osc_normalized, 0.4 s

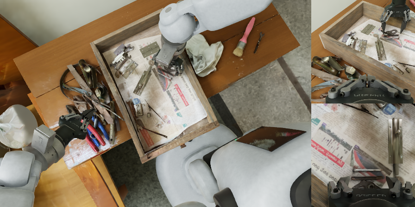R 404 32 30, -8 12 -99, 82 58 0, 75. L 370 325 146, 36 -61 -71, -86 -51 0, 4. Camera 179 198 906, 15 -8 -99, -47 -88 0

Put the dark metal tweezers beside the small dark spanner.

[0.003, 0.002, 0.005, 0.000, 0.000, 0.000, -0.47, 0.000, 0.000, 0.000, 0.000, 0.000, 0.000, 0.92]
